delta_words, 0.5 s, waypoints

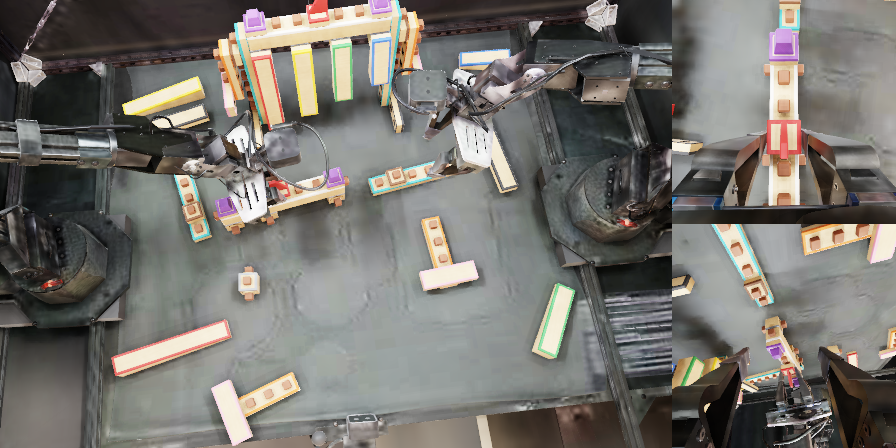R 135 726 363, -47 88 -8, -1 -10 -99, 63. L -110 820 343, 49 86 14, 27 0 -96, 30. Camera 910, -1 95 32, 100 1 0

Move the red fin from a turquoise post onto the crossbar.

R right 0 open 1 L down 4 close 30
